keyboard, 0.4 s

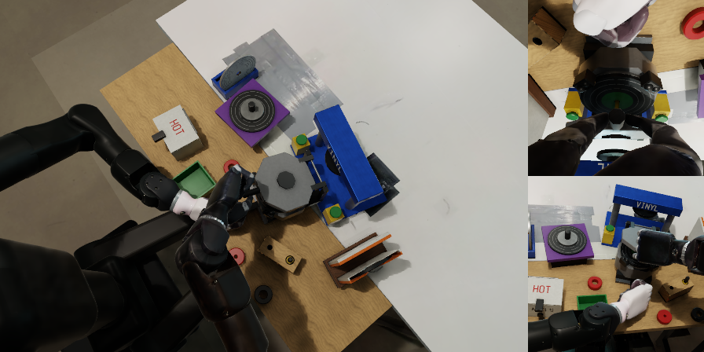R -41 760 176, 46 87 17, -39 3 92, 13, tips -19 89 179, -20 124 190, -27 87 128, -44 92 126, -64 97 121. L -65 892 169, 73 50 47, 54 0 -84, 16, tips -2 107 162, -4 149 168, 13 111 115, 30 104 112, 46 110 111. Camera 917, -1 96 27, 100 1 0

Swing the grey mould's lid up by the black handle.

R> d20 r38 w9 i1 l4 x13 thumb 0 1 0 index 0 1 0 L> d1 w1 x16
